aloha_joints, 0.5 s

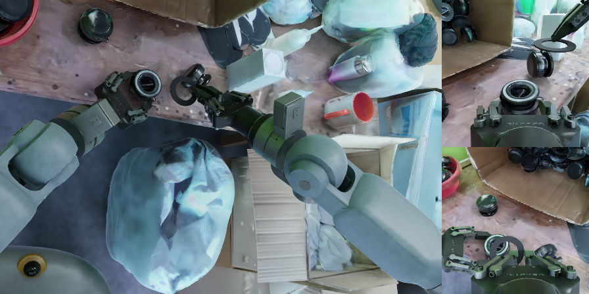R joints 17 29 -72 109 90 -27 19, 528 -149 114, 53 36 -77, 56 -83 0, 11. L joints 48 -72 8 -88 -16 21 12, 537 -77 15, 63 -65 -44, -72 -70 0, 61. Camera 255 240 858, 19 -51 -84, 8 -84 53
[0.843, -1.250, 0.138, -1.531, -0.284, 0.363, 0.202, 0.59, 0.296, 0.505, -1.250, 1.906, 1.565, -0.474, 0.326, 0.10]

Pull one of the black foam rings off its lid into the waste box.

[0.917, -1.224, 0.112, -1.639, -0.285, 0.359, 0.134, 0.80, 0.281, 0.362, -1.268, 1.966, 1.534, -0.427, 0.318, 0.00]
